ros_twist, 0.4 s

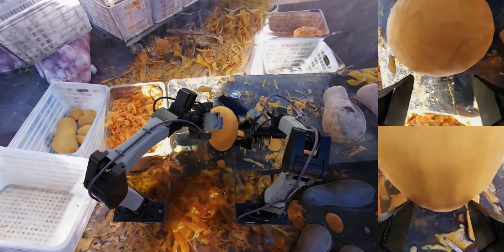R 312 -165 114, 21 93 -30, 97 -22 -2, 80. L 313 -20 210, 28 -73 -62, -89 5 -46, 84. Camera -132 29 909, 52 2 -85, 2 -100 -2

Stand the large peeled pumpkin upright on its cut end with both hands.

right_twist: {linear: {x: 0.005, y: -0.129, z: 0.067}, angular: {x: -0.18, y: 0.05, z: -0.34}}
right_gripper: {position: 0.087}
left_twist: {linear: {x: -0.027, y: 0.134, z: 0.029}, angular: {x: -0.02, y: -0.02, z: 0.23}}
left_gripper: {position: 0.087}
